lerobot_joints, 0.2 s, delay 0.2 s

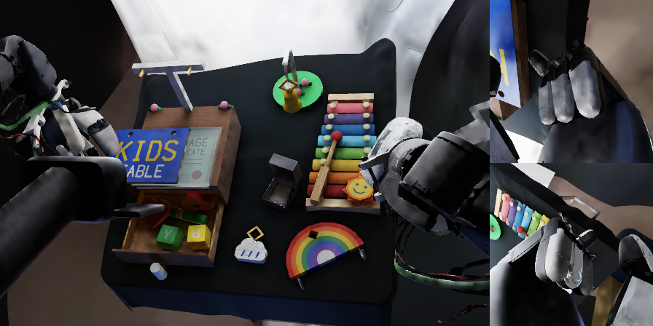R joints -7 -27 28 -29 -43 -64, 320 -266 127, -16 -39 -91, -82 -46 34, 32, tips 12 96 75, 12 39 80, 17 73 10, 36 72 1, 51 71 -11. L joints 22 -80 131 -21 81 22, 442 257 74, 1 -95 -33, -1 33 -95, 34, tips 39 -100 74, 37 -39 77, 22 -73 14, 35 -72 0, 48 -70 -14. Camera -5 -194 724, 53 26 -80, 14 -97 -22
{"right_j1.pos": -7.3, "right_j2.pos": -27.3, "right_j3.pos": 27.6, "right_j4.pos": -28.7, "right_j5.pos": -43.4, "right_j6.pos": -64.3, "right_grip.pos": 32, "right_thumb_x.pos": 12.4, "right_thumb_y.pos": 96.2, "right_thumb_z.pos": 75.2, "right_index_x.pos": 12.1, "right_index_y.pos": 38.7, "right_index_z.pos": 79.9, "right_middle_x.pos": 17.0, "right_middle_y.pos": 73.4, "right_middle_z.pos": 9.8, "right_ring_x.pos": 35.6, "right_ring_y.pos": 71.9, "right_ring_z.pos": 0.7, "right_little_x.pos": 51.1, "right_little_y.pos": 70.8, "right_little_z.pos": -10.6, "left_j1.pos": 22.1, "left_j2.pos": -79.9, "left_j3.pos": 130.7, "left_j4.pos": -21.4, "left_j5.pos": 81.4, "left_j6.pos": 21.8, "left_grip.pos": 36, "left_thumb_x.pos": 38.7, "left_thumb_y.pos": -99.6, "left_thumb_z.pos": 73.6, "left_index_x.pos": 36.7, "left_index_y.pos": -38.9, "left_index_z.pos": 76.9, "left_middle_x.pos": 22.2, "left_middle_y.pos": -73.1, "left_middle_z.pos": 14.1, "left_ring_x.pos": 34.7, "left_ring_y.pos": -72.2, "left_ring_z.pos": -0.1, "left_little_x.pos": 48.2, "left_little_y.pos": -70.2, "left_little_z.pos": -14.1}

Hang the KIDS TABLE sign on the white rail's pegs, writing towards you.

{"right_j1.pos": -7.3, "right_j2.pos": -27.3, "right_j3.pos": 27.6, "right_j4.pos": -28.7, "right_j5.pos": -43.4, "right_j6.pos": -64.3, "right_grip.pos": 37, "right_thumb_x.pos": 12.5, "right_thumb_y.pos": 95.7, "right_thumb_z.pos": 75.1, "right_index_x.pos": 12.1, "right_index_y.pos": 39.4, "right_index_z.pos": 79.7, "right_middle_x.pos": 17.0, "right_middle_y.pos": 73.4, "right_middle_z.pos": 9.9, "right_ring_x.pos": 35.6, "right_ring_y.pos": 71.9, "right_ring_z.pos": 0.7, "right_little_x.pos": 51.1, "right_little_y.pos": 70.8, "right_little_z.pos": -10.6, "left_j1.pos": 20.6, "left_j2.pos": -78.1, "left_j3.pos": 125.8, "left_j4.pos": -19.6, "left_j5.pos": 81.2, "left_j6.pos": 18.9, "left_grip.pos": 0, "left_thumb_x.pos": 38.3, "left_thumb_y.pos": -86.0, "left_thumb_z.pos": 69.3, "left_index_x.pos": 36.9, "left_index_y.pos": -53.3, "left_index_z.pos": 71.7, "left_middle_x.pos": 22.2, "left_middle_y.pos": -73.1, "left_middle_z.pos": 14.1, "left_ring_x.pos": 34.7, "left_ring_y.pos": -72.2, "left_ring_z.pos": -0.2, "left_little_x.pos": 48.2, "left_little_y.pos": -70.2, "left_little_z.pos": -14.1}
